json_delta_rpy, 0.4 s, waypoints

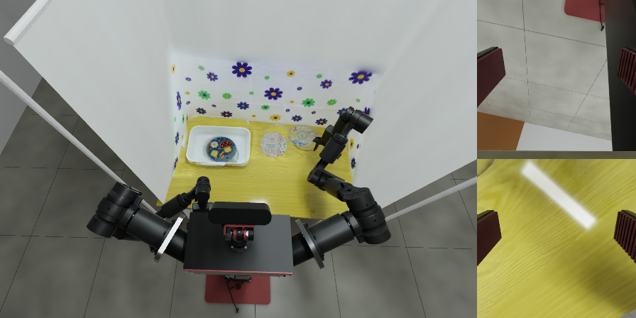R 449 -436 131, -1 -1 -100, -68 -73 2, 86. L 36 193 -24, -49 8 -87, 13 -98 -16, 86. Camera -183 3 1285, 46 1 -89, 3 -100 0

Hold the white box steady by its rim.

{"left": {"position": {"x": 103.8, "y": -16.0, "z": 78.3}, "rotation": {"roll": 4.7, "pitch": -21.8, "yaw": -21.4}}}
